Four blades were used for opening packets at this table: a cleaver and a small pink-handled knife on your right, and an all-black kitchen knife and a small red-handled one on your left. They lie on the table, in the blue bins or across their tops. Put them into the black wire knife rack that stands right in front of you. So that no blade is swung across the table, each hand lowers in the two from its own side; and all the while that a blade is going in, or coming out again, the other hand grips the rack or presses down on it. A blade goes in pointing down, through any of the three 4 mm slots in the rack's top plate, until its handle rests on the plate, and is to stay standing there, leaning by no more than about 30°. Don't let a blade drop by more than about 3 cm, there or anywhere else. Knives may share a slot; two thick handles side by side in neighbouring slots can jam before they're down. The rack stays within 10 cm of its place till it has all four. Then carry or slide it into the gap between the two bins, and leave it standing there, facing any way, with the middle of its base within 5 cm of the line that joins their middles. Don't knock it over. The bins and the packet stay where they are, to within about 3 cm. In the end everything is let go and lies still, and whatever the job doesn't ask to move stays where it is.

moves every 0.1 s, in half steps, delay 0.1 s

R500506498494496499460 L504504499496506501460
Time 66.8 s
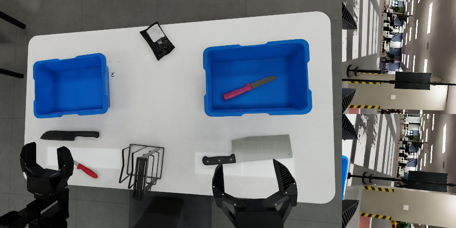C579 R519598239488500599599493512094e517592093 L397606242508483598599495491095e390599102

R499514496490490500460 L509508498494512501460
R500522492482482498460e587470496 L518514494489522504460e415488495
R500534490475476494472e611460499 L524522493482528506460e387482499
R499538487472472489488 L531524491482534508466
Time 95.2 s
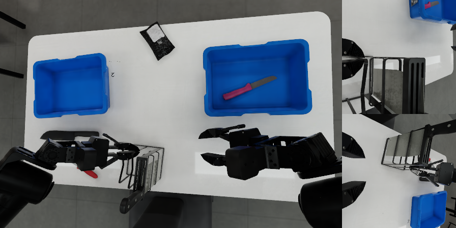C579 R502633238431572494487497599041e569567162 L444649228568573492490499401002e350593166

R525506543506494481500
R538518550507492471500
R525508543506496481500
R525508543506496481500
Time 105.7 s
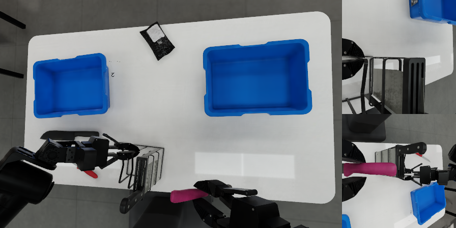C579 R496601215432573510514500599025e579520144 L444649228568573492490499401002e350593166

R437474514506504538490
R437474514506504538490
R438476512504504538490
R435476514503504540490
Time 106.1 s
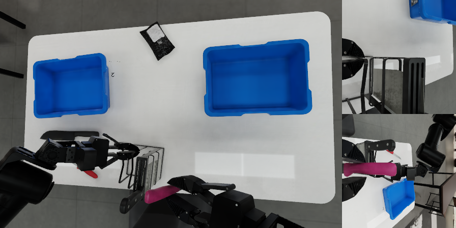C579 R480594218414548515517499599025e580531146 L444649228568573492490499401002e350593166

R435476514505504540490
R440482511506504536490
R449488509503504530490
R461494507503502523490
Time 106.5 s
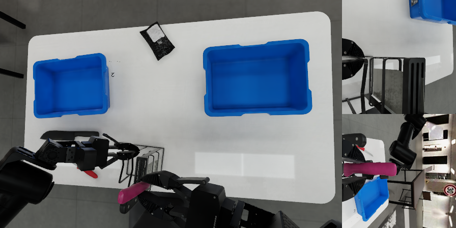C579 R469590221405526519519500598025e579545149 L444649228568573492490499401002e350593166

R470504505502500519490
R476512505501500515490
R479514501499502512490
R483512502500502510490
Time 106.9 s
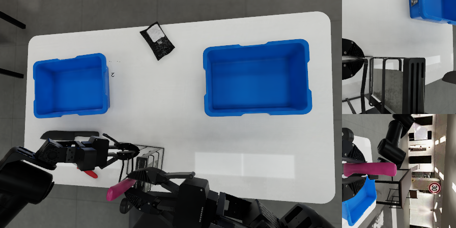C579 R463590222403514520520500598025e576556150 L444649228568573492490499401002e350593166

R485512501500500508490
R487510501500500508490
R487510501500500508490
R487510501500500508490
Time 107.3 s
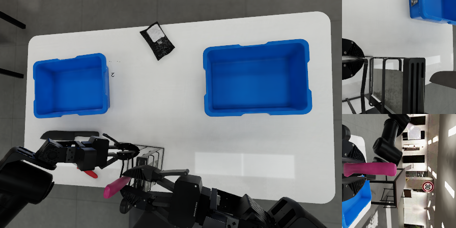C579 R460591222402507520520501598025e574562150 L444649228568573492490499401002e350593166

R490508500
R496506499
R500504500
R500504500
